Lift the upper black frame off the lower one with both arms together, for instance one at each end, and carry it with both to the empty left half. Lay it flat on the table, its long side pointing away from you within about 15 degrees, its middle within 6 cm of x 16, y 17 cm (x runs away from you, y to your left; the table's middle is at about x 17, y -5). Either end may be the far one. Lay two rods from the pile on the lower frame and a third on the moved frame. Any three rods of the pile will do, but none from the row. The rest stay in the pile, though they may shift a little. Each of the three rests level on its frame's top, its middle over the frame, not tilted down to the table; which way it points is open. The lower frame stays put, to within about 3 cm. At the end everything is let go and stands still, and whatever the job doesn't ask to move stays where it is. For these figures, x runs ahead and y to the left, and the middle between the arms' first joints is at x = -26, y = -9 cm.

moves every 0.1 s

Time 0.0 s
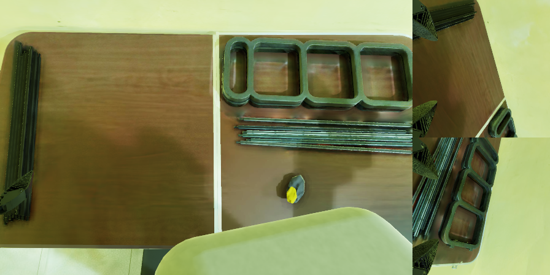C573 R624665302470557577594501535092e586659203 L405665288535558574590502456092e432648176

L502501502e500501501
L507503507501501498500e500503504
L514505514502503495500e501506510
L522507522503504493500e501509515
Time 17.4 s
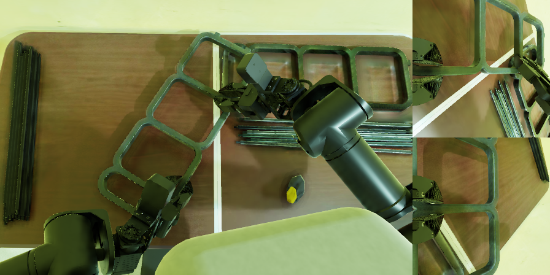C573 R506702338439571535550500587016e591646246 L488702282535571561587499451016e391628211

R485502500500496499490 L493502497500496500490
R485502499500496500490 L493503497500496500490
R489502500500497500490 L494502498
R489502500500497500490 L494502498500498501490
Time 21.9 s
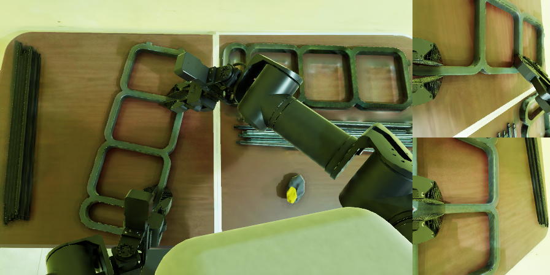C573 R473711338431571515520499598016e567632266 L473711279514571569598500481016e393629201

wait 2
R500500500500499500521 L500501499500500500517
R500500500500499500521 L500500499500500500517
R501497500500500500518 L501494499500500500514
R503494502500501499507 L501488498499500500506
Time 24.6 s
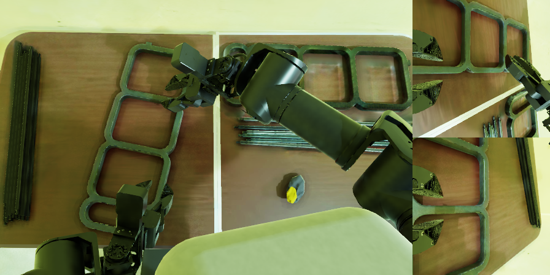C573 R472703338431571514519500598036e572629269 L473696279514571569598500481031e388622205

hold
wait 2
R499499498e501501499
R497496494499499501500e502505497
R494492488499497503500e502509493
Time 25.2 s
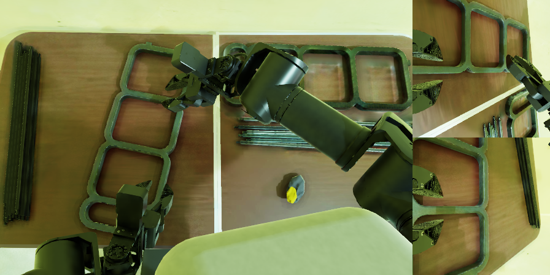C573 R472701337430570513518500598036e573630268 L473696279514571569598500481031e388622205

R493488484498497504500e504514489
R496483484498498504500e505518485
R501477488498500505500e507521482
R510474494499502506500e508523478
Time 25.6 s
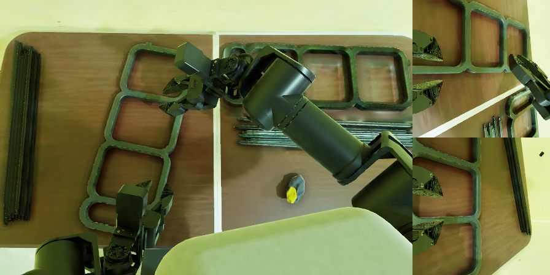C573 R473694332427567510516503599036e575637262 L473696279514571569598500481031e388622205

R524473501500505505500e510524474
R540474508500509504500e511525471
R556474514500513503500e512524467
R573478516499517502500e512523464
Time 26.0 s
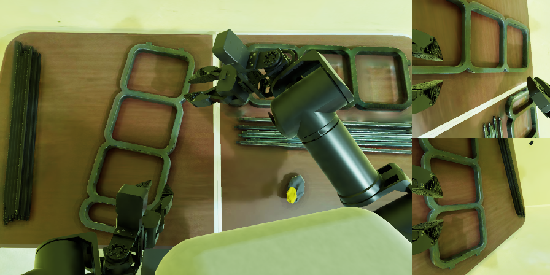C573 R488685335426565518527503596036e578645252 L473696279514571569598500481031e388622205

R589481515499521501500e513522462
R602486510499525500500e514520459
R611488502499527499500e514517458
R614490492498527498500e513514459
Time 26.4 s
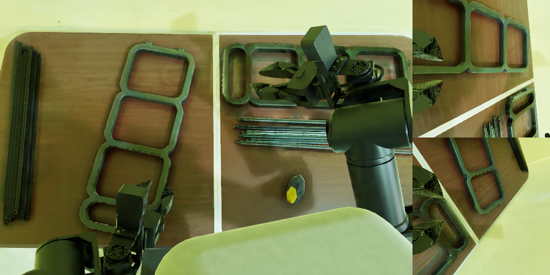C573 R535678339440567543561504579036e584654234 L473696279514571569598500481031e388622205

R613489483498527497500e511511461
R606488475499526497500e511508463
R595487470500524497500e510506465
R581488468500522497500e508504470
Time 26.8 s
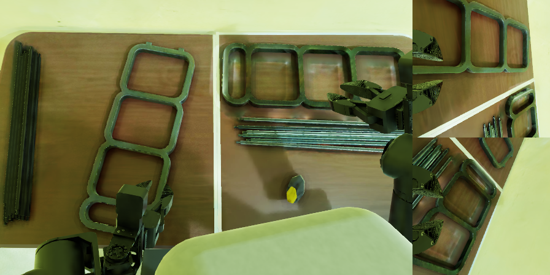C573 R577673328462570560586502551036e589657220 L473696279514571569598500481031e388622205

R564488471500518497500e507502476
R545490477500512498500e505501482
R526493486501507499500e503500489
R510497494500503500500e501500494
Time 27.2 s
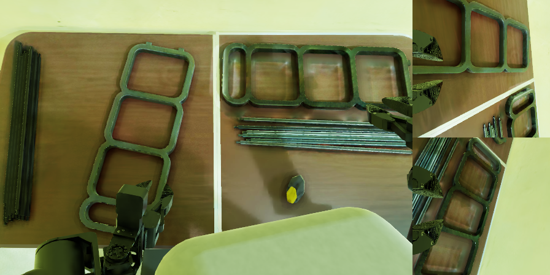C573 R594670320474571566593500537036e590657214 L473696279514571569598500481031e388622205

R501499498
hold
hold
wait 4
L498502505501501501500e500500500
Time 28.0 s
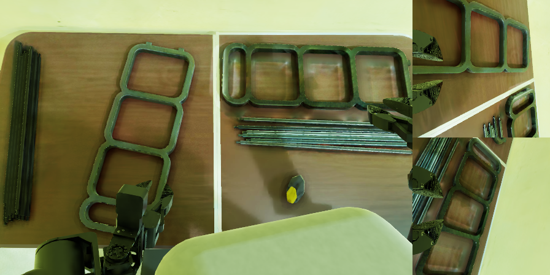C573 R594670320474571565593500537036e591657214 L473697279514571569598500480031e388622205

L492505519504503503500e501503501
L481508541507505507500e503506503
L467510560507505511500e505510506
L451509574507503513500e507513508
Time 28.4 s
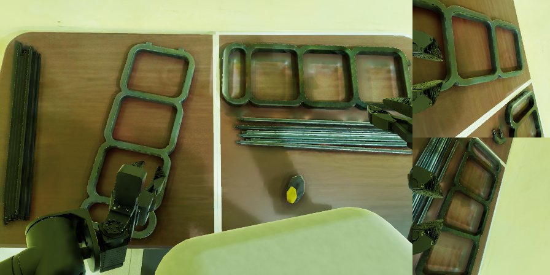C573 R594670320474571565593500537036e591657214 L465701295513568572595512472031e389625206

L432507582505500514500e508514508
L412504580502497514500e508514509
L395499573498492511500e508513509
L384496556494487506500e508513510
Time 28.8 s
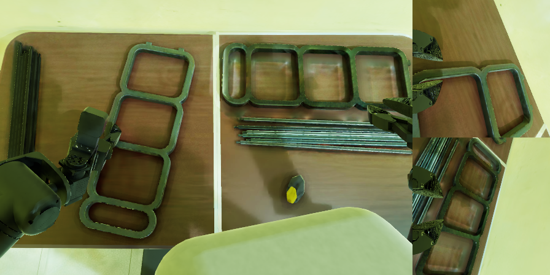C573 R594670320474571565593500537036e591657214 L430705323499571570593527474031e393630210

L384493536492483501500e508512510
L392492514490480495500e508511509
L410494497490480489500e508511509
L429495487492481486500e508509507
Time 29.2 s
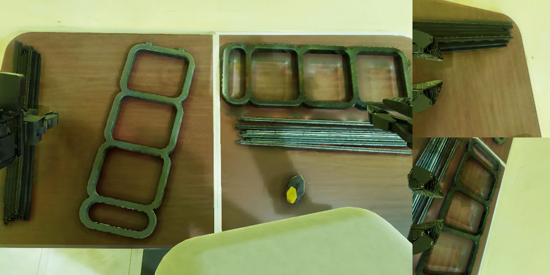C573 R594670320474571565593500537036e591657214 L391704326491583556599515494031e396634213

L450497483494484486500e507508506
L468499485496487487500e505506505
L483499491498492491500e503503503
L493499497500497496500e501502501
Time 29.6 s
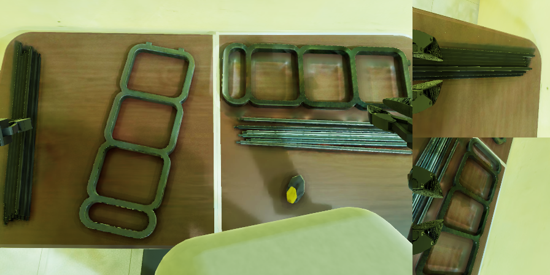C573 R594670320474571565593500537036e590657214 L380704320496587550600500508031e397636215

L497499500
hold
hold
hold
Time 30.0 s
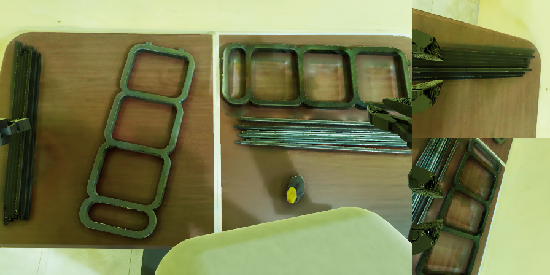C573 R594670320474571565593500537036e590657214 L379704320496587550600500508031e397636215

L499503500500499500483
L500505500500499500483
L500505500500500500487
L500505500500500500495
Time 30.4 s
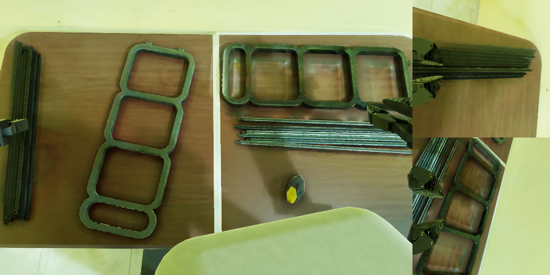C573 R594670320474571565593500537036e590657214 L379705321496586550600500509016e398637215

L499505499
L500505499e495494498
L500506499e494493498
L498506497
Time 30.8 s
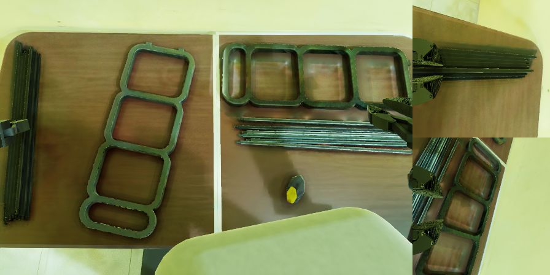C573 R594670320474571565593500537036e590657214 L379707321496586550600500509015e397635214

L500506498
L500505499
L500505499
L500505499
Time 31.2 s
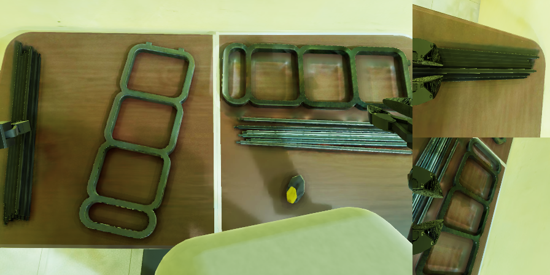C573 R594670320474571565593500537036e590657214 L379708320496586550600500509015e397635214

L500506498
L500505498500501500500
L500504498
L501504497
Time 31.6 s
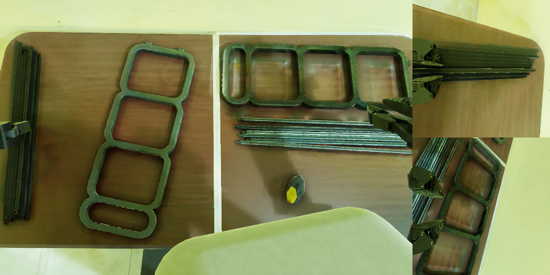C573 R594670320474571565593500537036e590657214 L379709321496586551600500508015e396635213

L500504497
L500504497
L501504497
L501504497
L500504497
L500504497
L501504497
L501504497
L501504497
L501504497
L501504497
L501502497498500500485
L501499497499500500485
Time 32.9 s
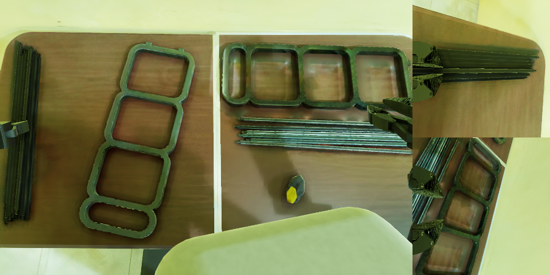C573 R594670320474571565593500537036e590657214 L379709320495586550600500509008e396635214

L502499498499500500492
L501499499500500500494
L501493500500500499494
L501487500500500499494
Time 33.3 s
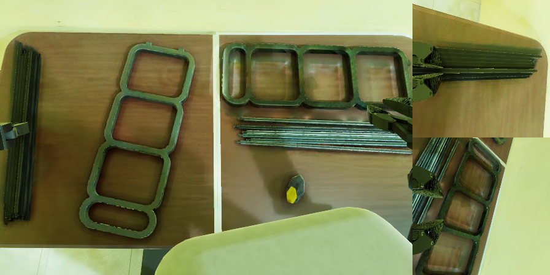C573 R594670320474571565593500537036e590657214 L379709319496587549600500509007e396635214

L500483503
L498480505
L498479505e492490500
L498480505e491489500
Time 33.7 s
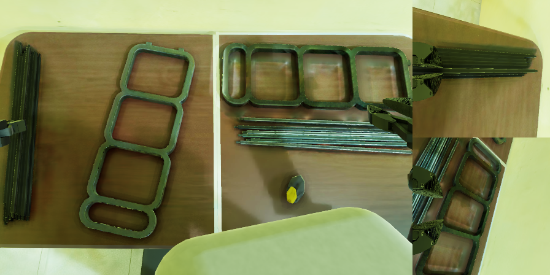C573 R594670320474571565593500537036e590657214 L380703319496587549600499509007e395633214

L497487504
L499493503
L500496503
L500496503
L500496503
L499496503
L499496503
L499496503
L499496503
L499496503
